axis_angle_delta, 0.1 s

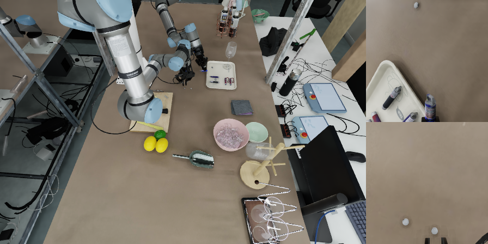R 367 -135 43, 0 0 -100, -94 -33 0, 18. L 508 23 49, 39 -45 -80, -53 60 -60, 12. Camera 417 -1132 1011, -3 57 -82, 100 6 0

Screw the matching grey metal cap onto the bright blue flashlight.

right position: 0.0 0.0 0.0; gripper: 1.8
left position: 4.0 0.2 0.2; rotation: 0.77 -0.24 -0.59 23.1; gripper: 0.0
